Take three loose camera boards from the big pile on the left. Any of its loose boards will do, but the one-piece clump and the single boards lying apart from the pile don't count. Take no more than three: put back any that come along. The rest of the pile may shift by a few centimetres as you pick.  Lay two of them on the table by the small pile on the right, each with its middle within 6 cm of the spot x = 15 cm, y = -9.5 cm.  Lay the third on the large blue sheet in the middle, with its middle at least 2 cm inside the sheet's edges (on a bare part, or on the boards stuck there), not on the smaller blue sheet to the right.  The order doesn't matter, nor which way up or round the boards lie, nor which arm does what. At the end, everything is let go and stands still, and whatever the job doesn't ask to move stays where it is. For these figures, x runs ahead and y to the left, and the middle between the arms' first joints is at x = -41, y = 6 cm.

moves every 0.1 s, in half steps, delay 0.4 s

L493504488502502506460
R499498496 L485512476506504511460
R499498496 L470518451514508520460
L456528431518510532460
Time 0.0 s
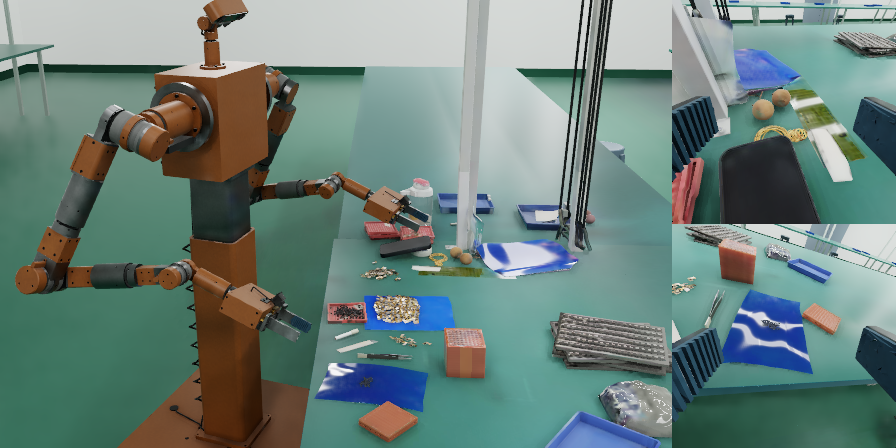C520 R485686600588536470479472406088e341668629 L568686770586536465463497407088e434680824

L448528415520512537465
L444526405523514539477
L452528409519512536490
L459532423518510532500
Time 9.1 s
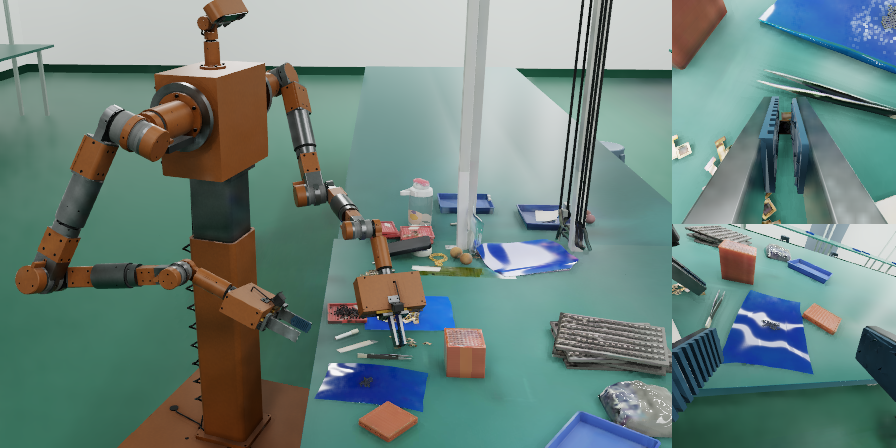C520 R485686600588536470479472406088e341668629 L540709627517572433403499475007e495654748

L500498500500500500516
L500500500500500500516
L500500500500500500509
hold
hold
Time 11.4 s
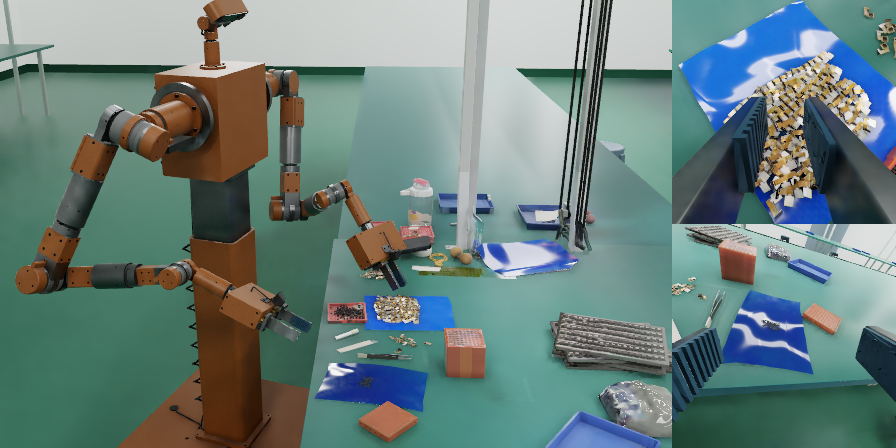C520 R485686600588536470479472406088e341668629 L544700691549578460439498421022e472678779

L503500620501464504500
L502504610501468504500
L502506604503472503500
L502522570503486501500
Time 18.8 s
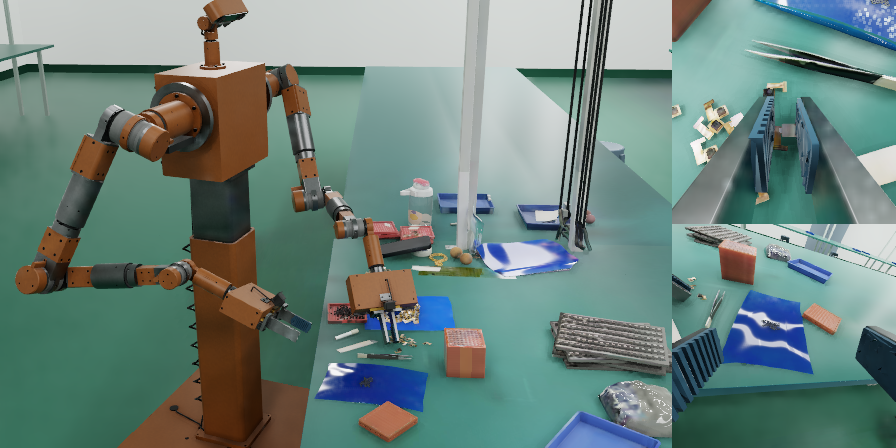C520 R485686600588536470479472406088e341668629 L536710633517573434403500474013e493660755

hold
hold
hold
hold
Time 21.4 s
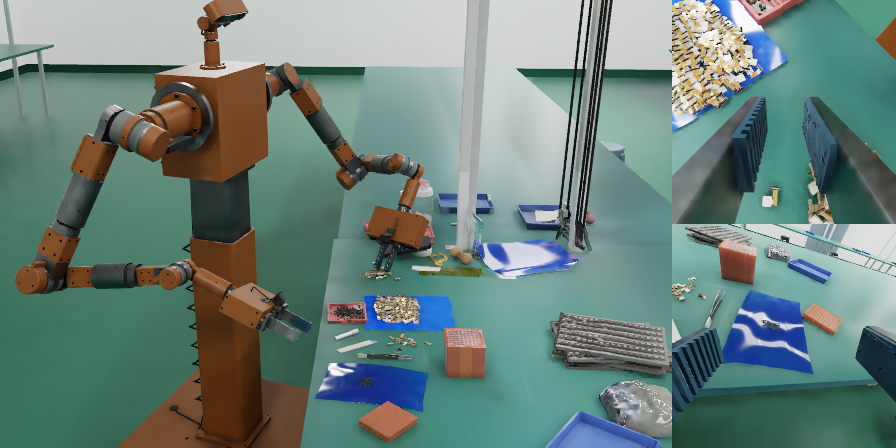C520 R485686600588536470479472406088e341668629 L534700721463580453422501563023e524654823

L501540538
L498534518
L499524504
L500512500
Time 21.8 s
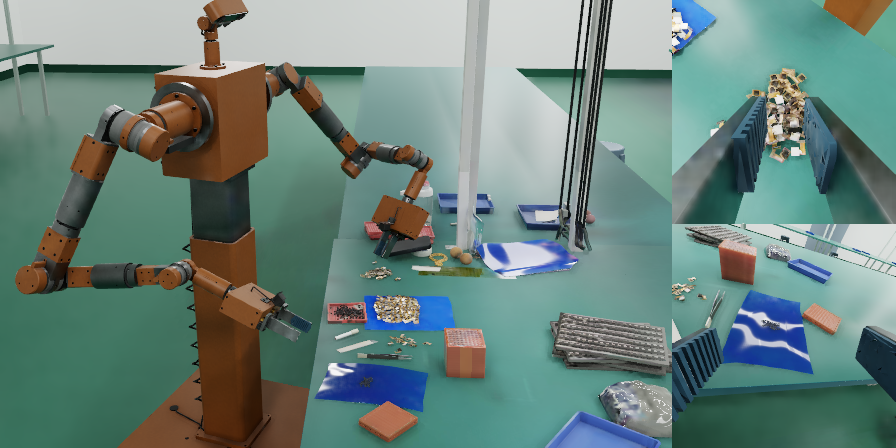C520 R485686600588536470479472406088e341668629 L535701743455581463437501578022e526648835

hold
hold
hold
L500504500
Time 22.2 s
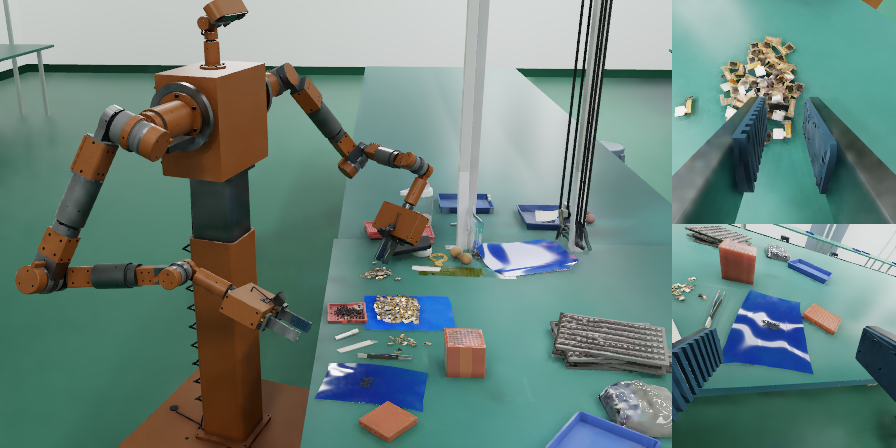C520 R485686600588536470479472406088e341668629 L536707747455581463437500578022e524649838

L503508501
L503510501
L503510501
L502508499
L502508499499502498500
L500510500
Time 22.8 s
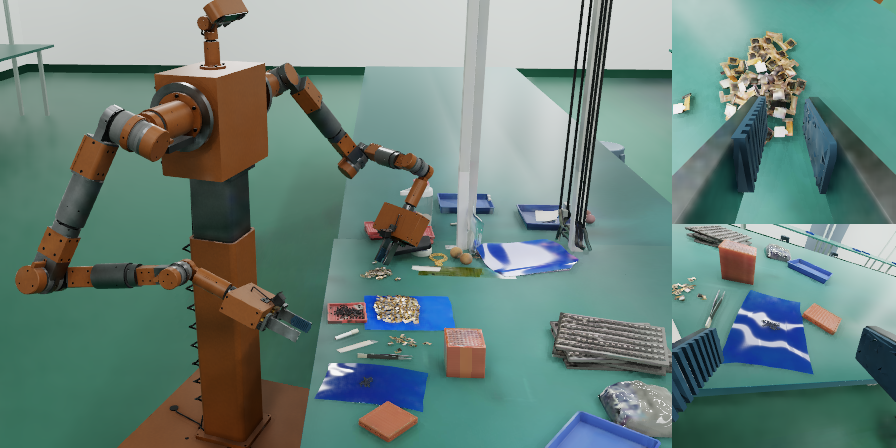C520 R485686600588536470479472406088e341668629 L536708747455581463437500578022e523649838

L500510500
L500508500
L500508500
L498508501
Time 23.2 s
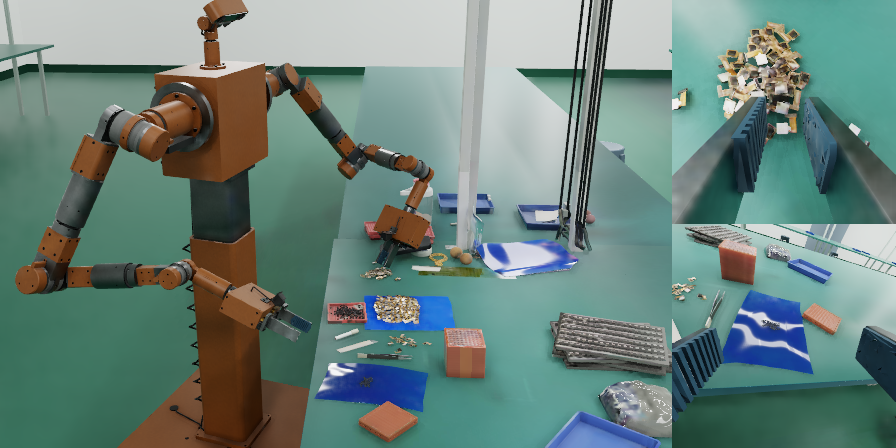C520 R485686600588536470479472406088e341668629 L537710747455582463438501578022e523650837

L500504500
hold
hold
hold
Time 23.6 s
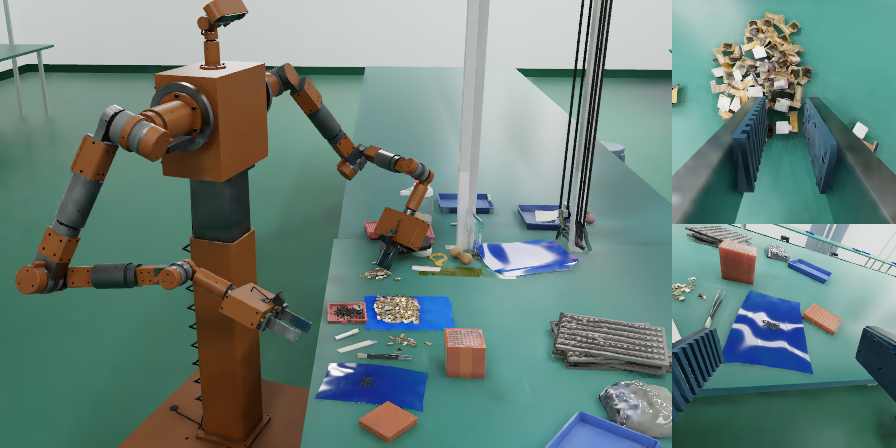C520 R485686600588536470479472406088e341668629 L537712747455582463438501578022e523650837

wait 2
L500500500500500500495
L500500500500500500495
L500500500500500500492
L500500500500500500492
L500500500500500500494
L500500500500500500495
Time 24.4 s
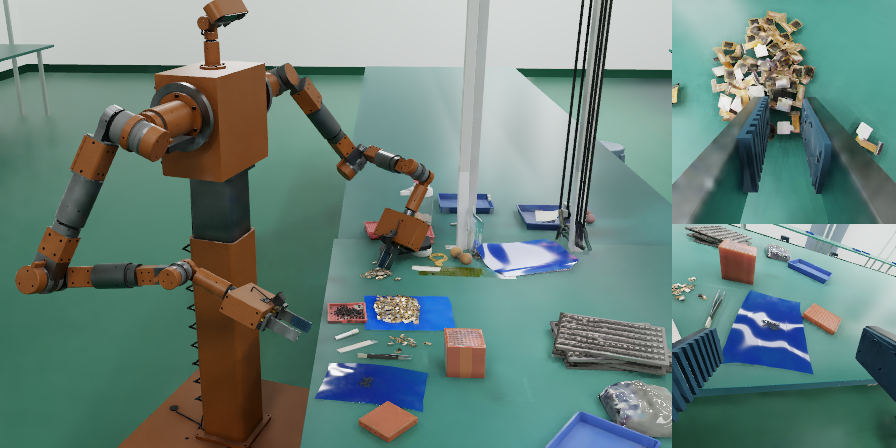C520 R485686600588536470479472406088e341668629 L537712747456582463438502578019e523651837

L500500500500500500495
L500500500500500500495
L503492503500500500506
L506484506
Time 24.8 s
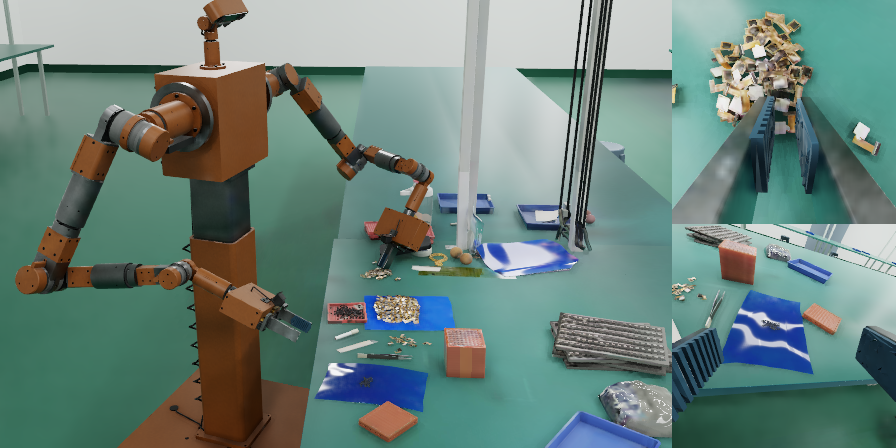C520 R485686600588536470479472406088e341668629 L537712747455581463438501578013e523651837

L508464504
L505446502
L504466501
L504492501
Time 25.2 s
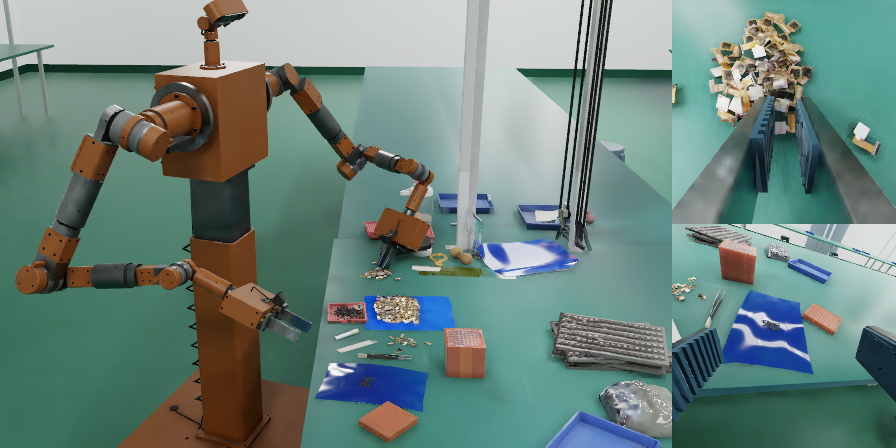C520 R485686600588536470479472406088e341668629 L537712748455581463438501578012e523650837

hold
hold
hold
L506498487500496500500
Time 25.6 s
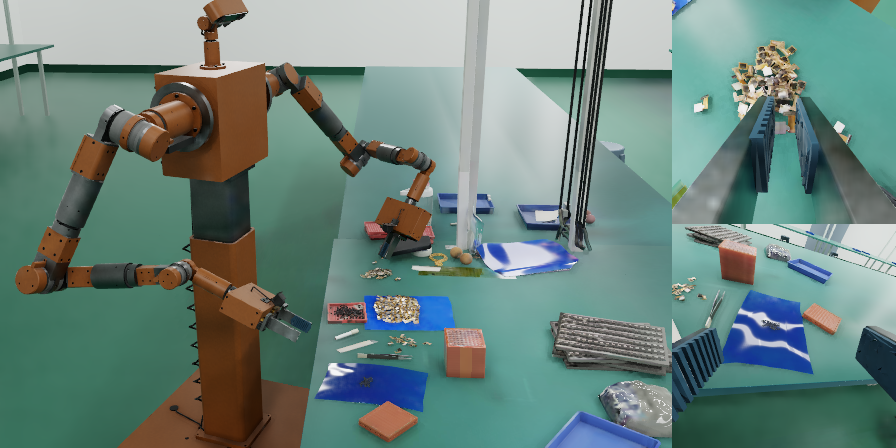C520 R485686600588536470479472406088e341668629 L538704748455581463438502579012e525648838

L511498472500492500500
L523498445500482500500
L533496422500474500500
L537494402498470501500
L542496393498468501500
L544494392500468500500
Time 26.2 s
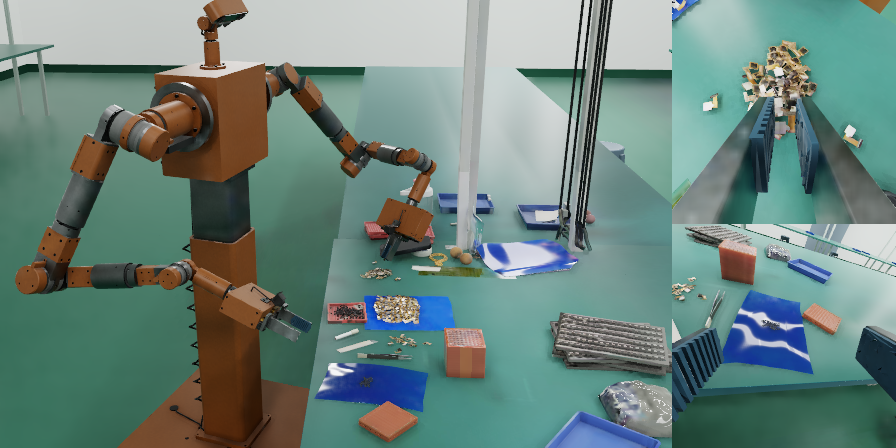C520 R485686600588536470479472406088e341668629 L540704744457582461434501575012e525648835

L544492392500466500500
L542494393498466501500
L541494391498468501500
L538494401500470500500
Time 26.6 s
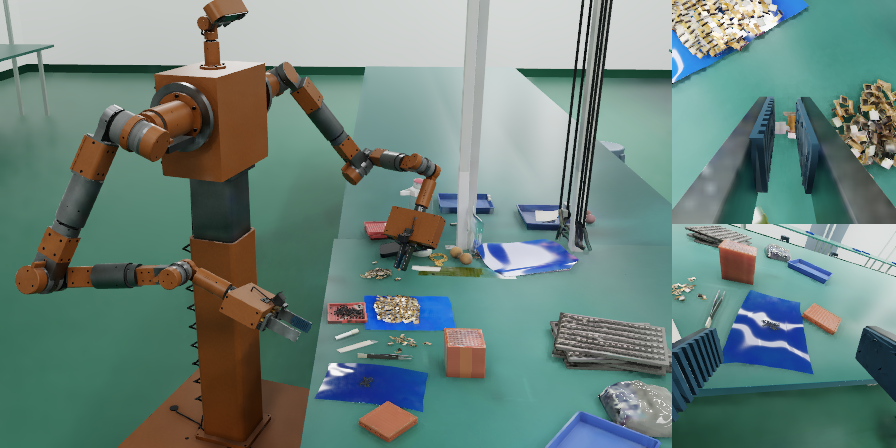C520 R485686600588536470479472406088e341668629 L550703720469582451416501554012e527651819

L535496410500472500500e491502418
L527510428501478502500e487504430
L520520437498484501500
L512530462498492501500
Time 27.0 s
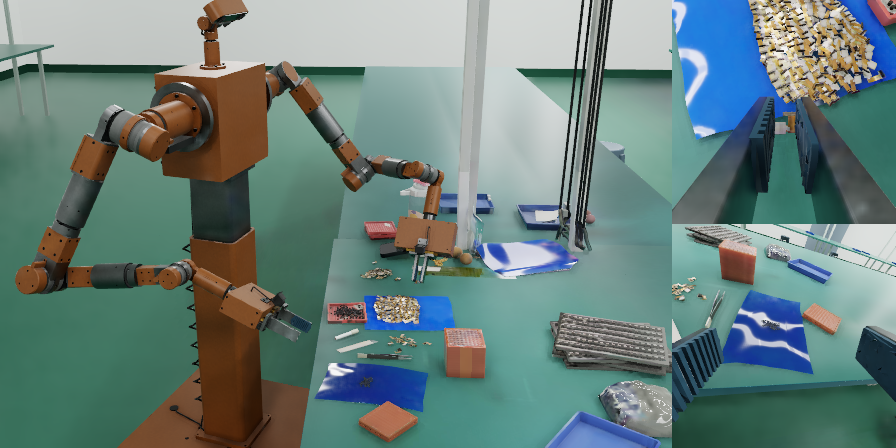C520 R485686600588536470479472406088e341668629 L559703701481581445406500533012e528652804

L503536484
L501528496
L499516498
L500508500
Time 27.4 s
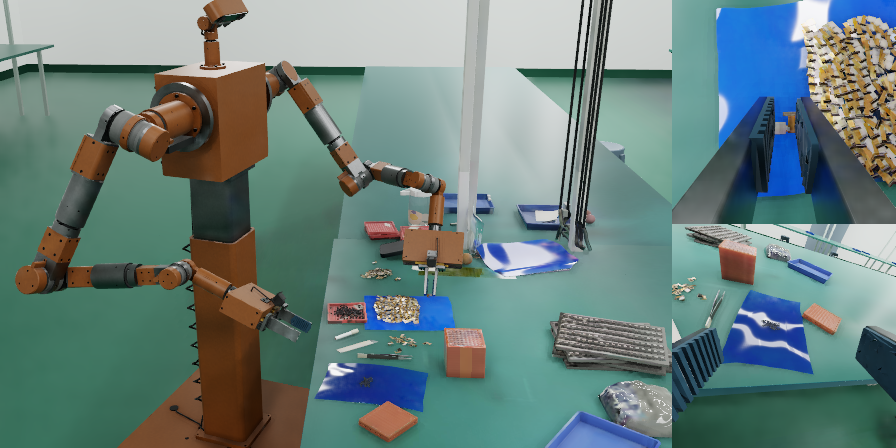C520 R485686600588536470479472406088e341668629 L564706686489581443402500519012e526652791

hold
hold
hold
L500500500500500500514
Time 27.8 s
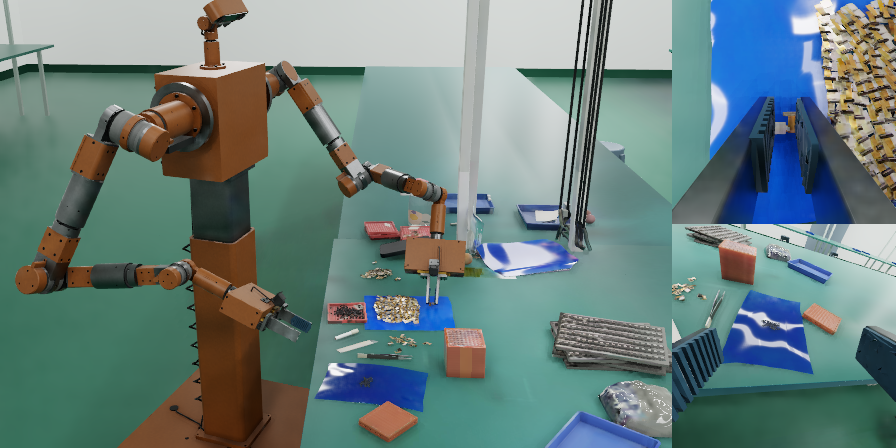C520 R485686600588536470479472406088e341668629 L566711685490581443402500518012e525652789

L500500500500500500512
L500500500500500500505
hold
hold
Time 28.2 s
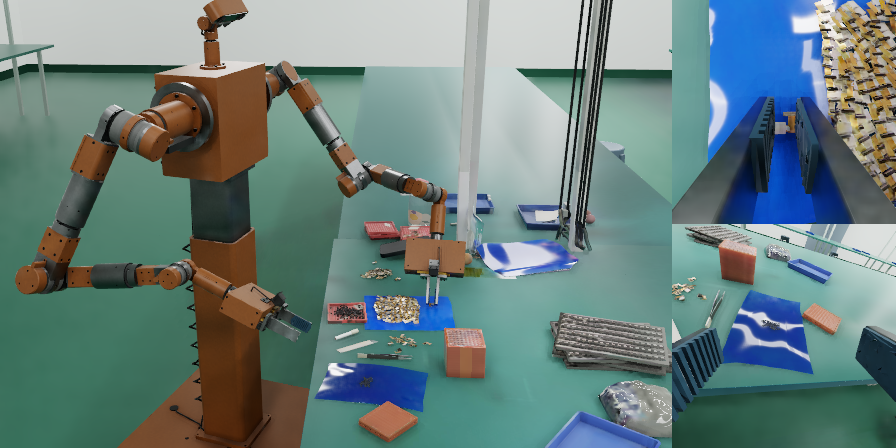C520 R485686600588536470479472406088e341668629 L566711685490581443402500518015e525652789

hold
L500490500
L500480500
L503454508
L503432514
L507430525
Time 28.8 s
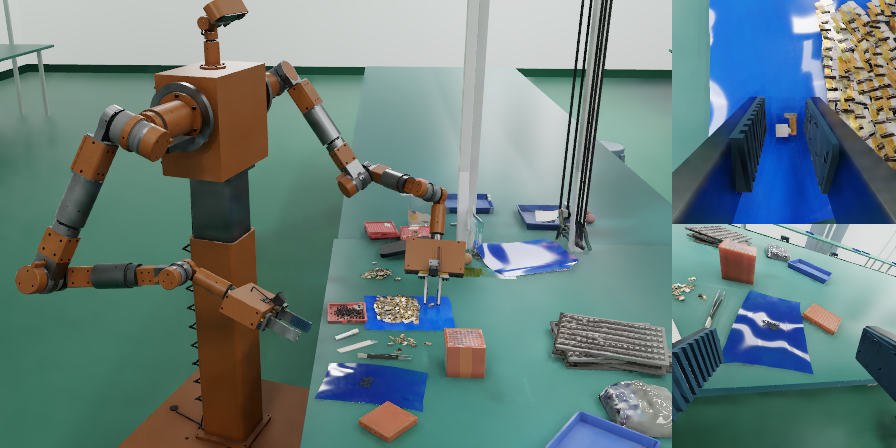C520 R485686600588536470479472406088e341668629 L565711685489581443402500518024e525652789

L508434533
L508466521
L504492505
hold
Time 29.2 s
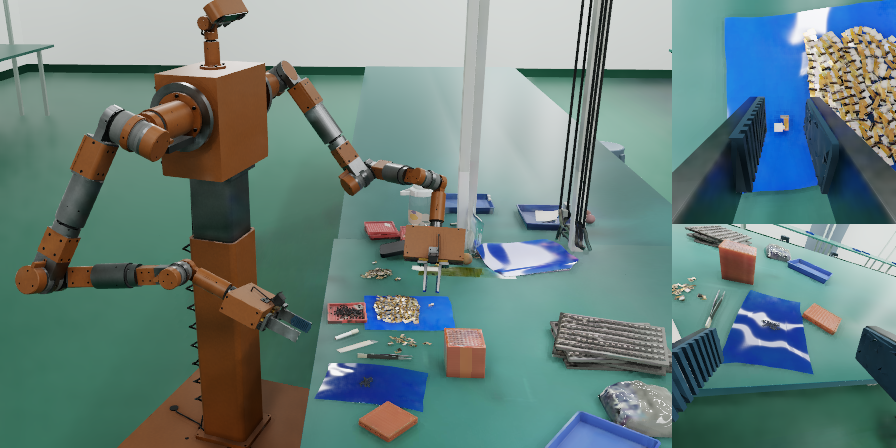C520 R485686600588536470479472406088e341668629 L565700687489581443402500518024e527651791

hold
hold
hold
hold
